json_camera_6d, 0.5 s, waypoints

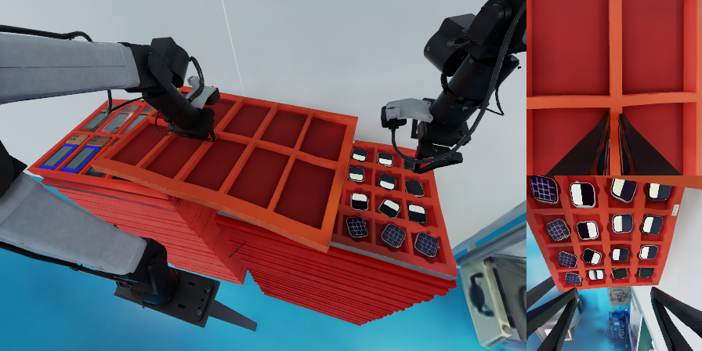R 327 -53 453, 4 57 82, 32 -78 53, 98. L -142 -101 561, 27 28 92, 92 20 -33, 14. Camera 465, -14 -62 -77
{"right": {"position": [0.327, -0.053, 0.453], "rotation": [-0.948, -0.234, 0.216, 0.316, -0.785, 0.533], "gripper": 0.098}, "left": {"position": [-0.142, -0.101, 0.561], "rotation": [0.277, -0.939, 0.205, 0.922, 0.200, -0.331], "gripper": 0.014}}

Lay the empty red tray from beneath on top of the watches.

{"right": {"position": [0.378, -0.046, 0.415], "rotation": [-0.953, -0.206, 0.223, 0.299, -0.756, 0.582], "gripper": 0.098}, "left": {"position": [-0.081, -0.090, 0.552], "rotation": [0.230, -0.954, 0.194, 0.938, 0.165, -0.305], "gripper": 0.000}}
